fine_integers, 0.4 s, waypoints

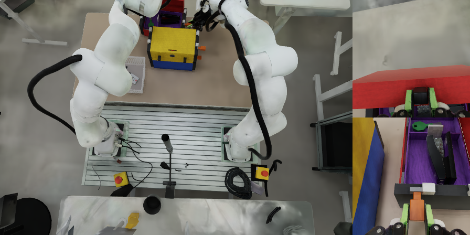R 624 -74 112, 6 76 -64, 100 -8 0, 20. L 720 85 229, 57 -5 -82, -9 -100 0, 19. Camera -173 -29 1164, 22 1 -98, 4 -100 0
62442,-7353,11191,-17791,-16435,-8339,1980,71977,8507,22929,29688,-1367,9284,1946

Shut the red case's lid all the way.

62425,-7342,11191,-17800,-16433,-8337,35,66883,9039,21338,30425,-1268,6805,3
